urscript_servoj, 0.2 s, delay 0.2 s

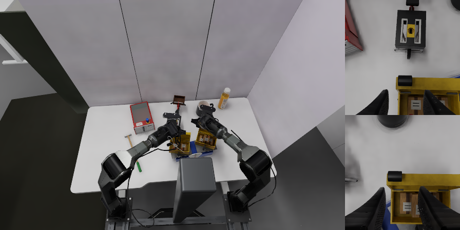R joints 34 99 -78 -26 60 62, 370 -167 206, 44 -14 -89, -33 -94 -1, 36. L joints -52 105 -89 23 59 -51, 335 14 208, 46 -7 -89, -14 -99 0, 37. Camera -127 34 1072, 55 -3 -84, -5 -100 0
servoj([0.5895, 1.7275, -1.3627, -0.4464, 1.0471, 1.0782]) # right
rq_move(163) # right
servoj([-0.9093, 1.8320, -1.5567, 0.3963, 1.0383, -0.8867]) # left
rq_move(160) # left

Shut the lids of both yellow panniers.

servoj([0.5964, 1.7715, -1.4328, -0.4469, 1.0907, 1.0883]) # right
rq_move(165) # right
rq_move(163) # left
